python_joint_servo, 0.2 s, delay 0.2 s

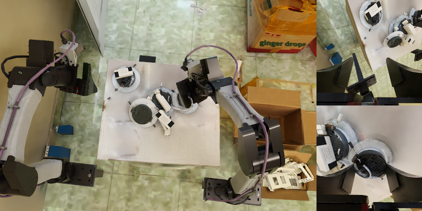R joints 21 108 68 -29 -24 -10, 333 -115 41, 17 51 -85, 61 -73 -32, 75. L joints 2 81 72 -56 25 6, 294 251 185, 39 -42 -82, -24 -91 35, 86. Camera 31 -28 1037, 25 3 -97, 11 -99 0
right.servo_j([0.360, 1.889, 1.192, -0.499, -0.427, -0.175])
right.gripper.move(0.075)
left.servo_j([0.036, 1.415, 1.250, -0.985, 0.444, 0.104])
left.gripper.move(0.086)

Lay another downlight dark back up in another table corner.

right.servo_j([0.305, 1.893, 1.406, -0.759, -0.353, -0.243])
right.gripper.move(0.034)
left.gripper.move(0.087)
